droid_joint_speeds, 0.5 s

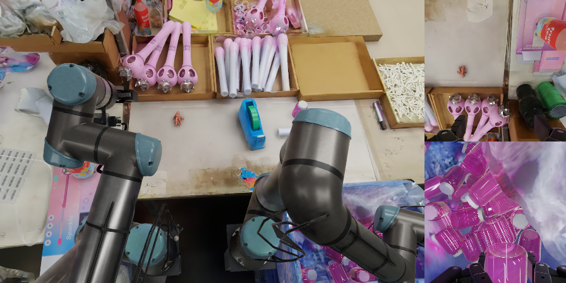R joints -23 -88 127 -139 -76 -2, 1 -675 126, 15 -26 -95, 92 -31 23, 53. L joints 73 -127 113 -103 -81 -15, 371 238 429, 48 2 -88, -1 100 2, 88. Camera -120 12 1146, 43 -5 -90, -6 -100 3

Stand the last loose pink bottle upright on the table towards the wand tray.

[0.22, -0.23, -0.08, 0.33, 0.11, -0.26, 0.86, 0.00, 0.00, 0.00, 0.00, 0.00, 0.00, 0.00]
